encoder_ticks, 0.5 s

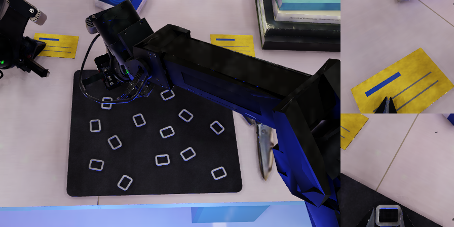R joints 39 129 98 -24 9 9, 448 36 37, 51 25 -83, 44 -90 0, 24. L joints -4 122 71 9 26 26, 515 193 12, 60 -49 -63, -64 -77 -1, 0. Camera 4 -7 703, 46 -7 -89, -4 -100 5
2491,3510,3161,1776,2146,2155,24,2008,3436,2850,2152,2340,2339,0

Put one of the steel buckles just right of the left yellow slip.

2464,3659,3413,1678,2104,2093,0,2006,3440,2850,2132,2328,2338,0
